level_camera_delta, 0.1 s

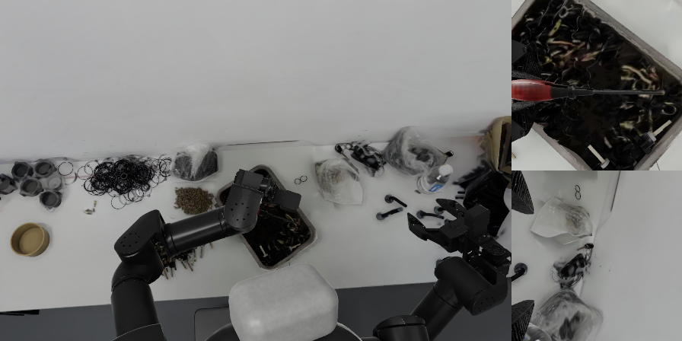R 467 1118 328, -35 58 74, 91 1 42, 92. L -11 1218 345, -1 100 0, -30 0 -95, 23. Camera 1341, 0 93 36, 100 0 0

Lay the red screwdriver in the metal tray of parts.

L502499500500500500489
